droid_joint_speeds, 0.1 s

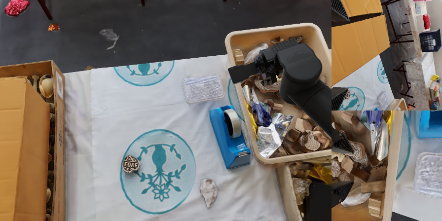R joints -73 -44 82 -70 22 18 69, 631 -345 111, 27 -18 -95, 94 24 23, 53. L joints 63 49 119 -136 84 74 -43, 269 430 451, 75 -33 -57, -40 -92 0, 108. Camera 207 10 949, 35 -3 -94, -7 -100 0

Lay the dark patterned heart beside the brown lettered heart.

[0.00, 0.08, 0.02, 0.05, 0.07, -0.15, -0.15, 0.50, 0.00, 0.00, 0.00, 0.00, 0.00, 0.00, 0.00, 0.00]
